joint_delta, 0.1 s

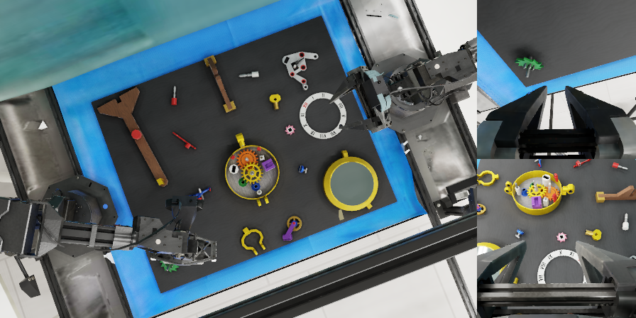R joints 6 -66 69 -7 32 8, -4 -247 204, -1 82 -57, 100 2 0, 56. L joints -30 -3 30 -13 64 -92, -191 218 127, -18 11 -98, -38 -93 -4, 20. Camera -108 43 1361, 7 -2 -100, -35 -94 0

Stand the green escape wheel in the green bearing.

L431478584495461573501
